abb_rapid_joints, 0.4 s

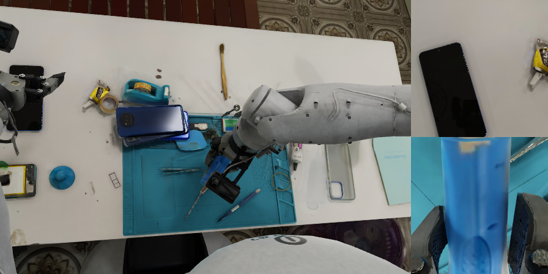R joints 16 -70 -43 -100 -54 -45 14, 295 -61 66, -20 15 -97, 58 81 0, 42. L joints 88 -75 -111 -117 56 -24 -64, 460 343 209, 79 -23 -57, -26 -96 2, 120. Camera 153 196 852, 25 -27 -93, -7 -96 26
T_ROB_R: MoveAbsJ [16.1,-70.2,-43.4,-100.0,-54.2,-45.3,13.6], vmax, fine, tool0;
T_ROB_R: g_MoveTo 41.9;
T_ROB_L: MoveAbsJ [87.5,-74.8,-111.4,-117.0,56.3,-24.1,-64.0], vmax, fine, tool0;
T_ROB_L: g_MoveTo 120.2;

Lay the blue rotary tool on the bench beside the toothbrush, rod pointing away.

T_ROB_R: MoveAbsJ [18.8,-70.7,-44.3,-100.9,-53.2,-45.0,13.1], vmax, fine, tool0;
T_ROB_R: g_MoveTo 0.0;
